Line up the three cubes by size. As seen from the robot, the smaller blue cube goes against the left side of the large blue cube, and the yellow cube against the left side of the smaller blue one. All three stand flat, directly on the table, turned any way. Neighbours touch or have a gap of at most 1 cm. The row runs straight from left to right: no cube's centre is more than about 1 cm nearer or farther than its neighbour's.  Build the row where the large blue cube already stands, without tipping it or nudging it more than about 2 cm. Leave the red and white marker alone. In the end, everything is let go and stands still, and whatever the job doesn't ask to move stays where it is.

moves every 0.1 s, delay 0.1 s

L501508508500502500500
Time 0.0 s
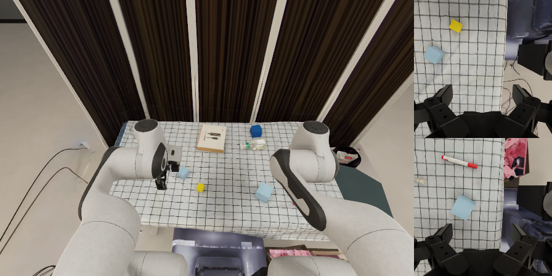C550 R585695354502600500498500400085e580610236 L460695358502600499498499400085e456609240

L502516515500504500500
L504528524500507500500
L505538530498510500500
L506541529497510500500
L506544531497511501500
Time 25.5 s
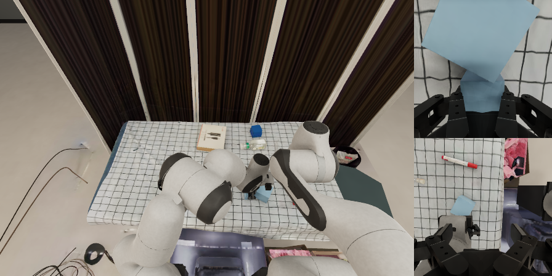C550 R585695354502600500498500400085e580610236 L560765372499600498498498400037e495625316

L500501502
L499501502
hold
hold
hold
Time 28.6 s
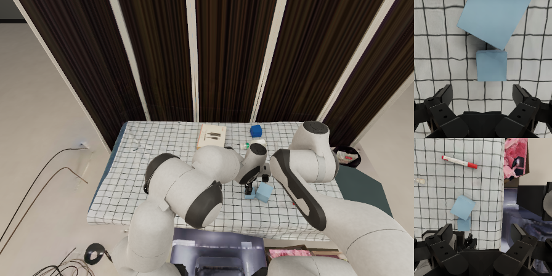C550 R585695354502600500498500400085e580610236 L552751378498600501493500400085e488618310

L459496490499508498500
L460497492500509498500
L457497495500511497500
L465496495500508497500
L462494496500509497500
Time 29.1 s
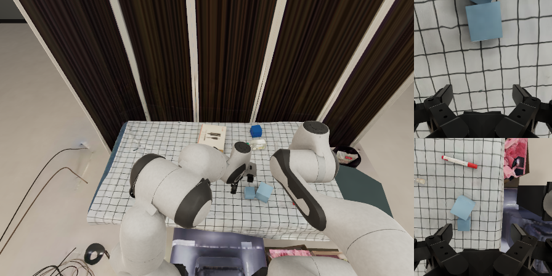C550 R585695354502600500498500400085e580610236 L535751378497600499483498402085e481614308

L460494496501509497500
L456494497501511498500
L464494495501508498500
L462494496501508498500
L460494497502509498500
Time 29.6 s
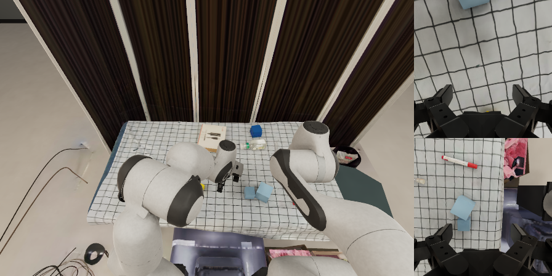C550 R585695354502600500498500400085e580610236 L521751380497600498472497404085e475612307

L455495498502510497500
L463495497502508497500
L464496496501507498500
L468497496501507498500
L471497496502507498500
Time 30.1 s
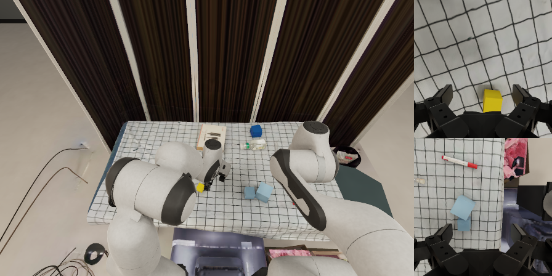C550 R585695354502600500498500400085e580610236 L507752382498600498463497407085e471610306

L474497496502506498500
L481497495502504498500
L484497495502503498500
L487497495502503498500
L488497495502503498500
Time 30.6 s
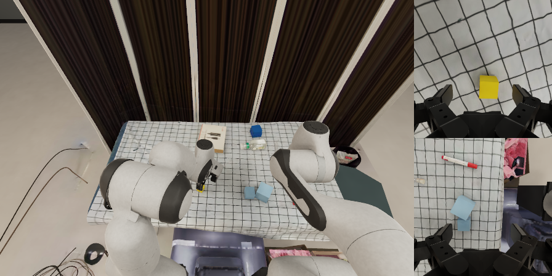C550 R585695354502600500498500400085e580610236 L498753383498600498458497409085e469610306

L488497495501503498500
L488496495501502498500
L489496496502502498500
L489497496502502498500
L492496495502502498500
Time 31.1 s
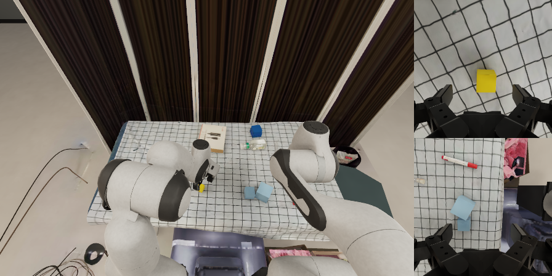C550 R585695354502600500498500400085e580610236 L495753383498600498456497410085e468610306

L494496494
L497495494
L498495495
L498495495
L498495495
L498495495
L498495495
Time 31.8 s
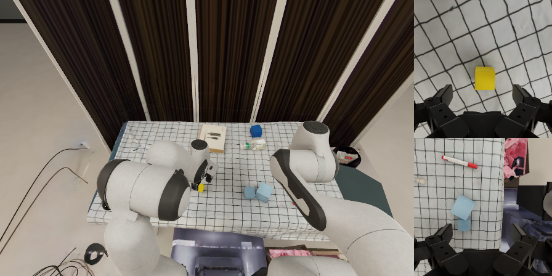C550 R585695354502600500498500400085e580610236 L493754383498600498455497411085e467609306

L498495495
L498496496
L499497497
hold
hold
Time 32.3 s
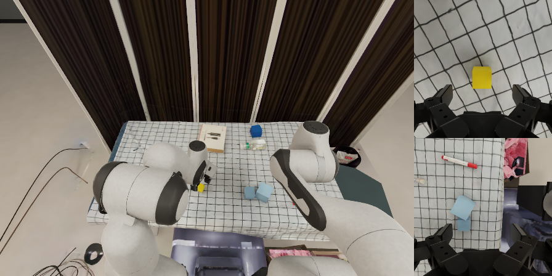C550 R585695354502600500498500400085e580610236 L493752382500600500455500411085e467608304

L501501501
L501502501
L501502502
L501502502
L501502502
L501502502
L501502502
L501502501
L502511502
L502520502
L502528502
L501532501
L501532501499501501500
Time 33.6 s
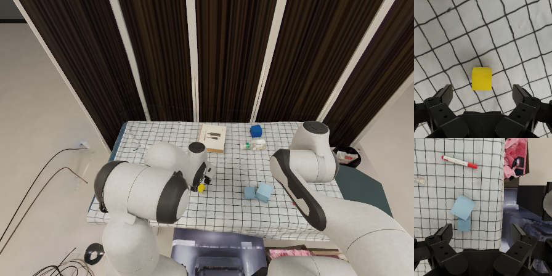C550 R585695354502600500498500400085e580610236 L493755382500600501455501411085e467609305

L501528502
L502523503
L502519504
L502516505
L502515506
